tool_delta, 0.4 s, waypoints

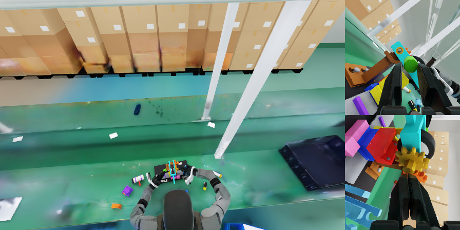R 43 1015 385, -87 34 35, -32 -94 10, 0. L -76 1017 365, 64 -33 70, 24 -78 -58, 18. Camera 1129, -1 75 66, 100 1 0

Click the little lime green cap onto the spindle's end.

R501500499499500500500 L496501503499500500482
